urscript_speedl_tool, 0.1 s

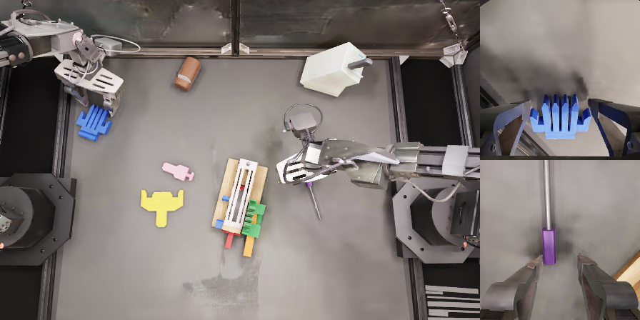R 163 749 106, -3 100 6, -96 -2 -28, 38. L -341 750 274, -10 95 -30, 94 0 -34, 65. Camera 769, 2 98 18, 100 -2 0

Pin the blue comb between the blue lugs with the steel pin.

speedl(in_tool([-0.002, -0.004, -0.001, 0.00, 0.00, 0.00]), a=5) # right
rq_move(108) # right
speedl(in_tool([0.000, 0.000, 0.000, 0.00, 0.00, 0.00]), a=5) # left
rq_move(0) # left
